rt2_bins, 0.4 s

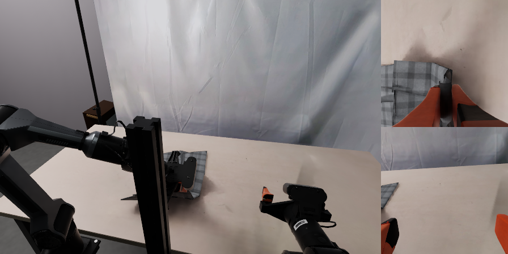R 177 -281 174, 96 8 -26, 6 -100 -8, 100. L 176 9 155, 44 -38 -82, -88 2 -48, 12. Camera -272 -95 620, 86 15 -49, 17 -98 0

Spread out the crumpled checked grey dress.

0 128 128 128 128 128 128 0 87 119 89 141 150 126 255
